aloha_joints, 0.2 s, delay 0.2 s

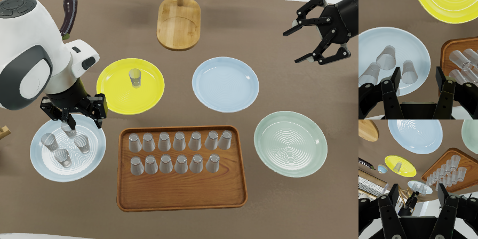R joints 15 -1 -15 -118 47 106 39, 524 -225 237, -6 71 -71, -84 -41 -34, 62. L joints -45 -16 19 -148 -6 134 -21, 379 229 87, -8 -15 -99, 4 -99 15, 62. Camera -16 3 850, 49 1 -87, 6 -100 2
[-0.785, -0.277, 0.334, -2.590, -0.106, 2.337, -0.360, 0.70, 0.265, -0.012, -0.253, -2.059, 0.822, 1.858, 0.680, 0.71]

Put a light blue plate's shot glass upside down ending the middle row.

[-0.731, -0.364, 0.202, -2.701, 0.106, 2.370, -0.587, 0.71, 0.265, -0.012, -0.253, -2.059, 0.822, 1.858, 0.680, 0.71]
